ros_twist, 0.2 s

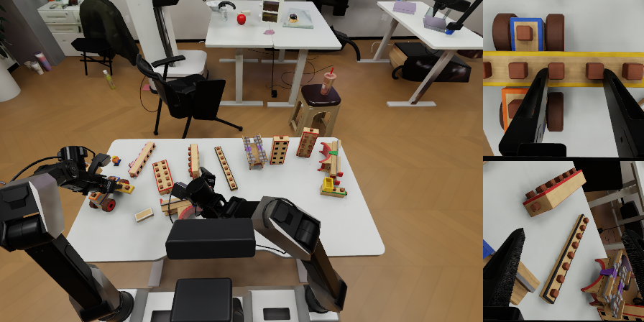R 348 75 162, 85 38 -37, 51 -41 76, 83. L 378 405 97, 48 -15 -86, -30 -95 0, 45. Camera -86 -54 804, 62 -4 -78, -4 -100 1

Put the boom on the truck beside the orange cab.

right_twist: {linear: {x: 0.000, y: 0.000, z: 0.000}, angular: {x: 0.00, y: 0.00, z: 0.00}}
right_gripper: {position: 0.083}
left_twist: {linear: {x: -0.003, y: -0.001, z: -0.004}, angular: {x: -0.01, y: 0.01, z: -0.01}}
left_gripper: {position: 0.000}
